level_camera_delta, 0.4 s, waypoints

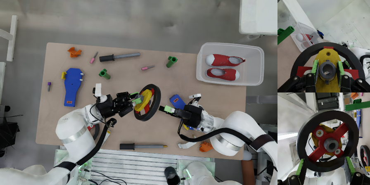R 106 617 -38, -93 -11 34, -14 99 -6, 72. L -5 599 8, 94 -6 33, 17 -78 -60, 35. Camera 819, 0 100 5, 100 0 0

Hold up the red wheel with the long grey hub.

R488499505477506507499 L500506507478500482465
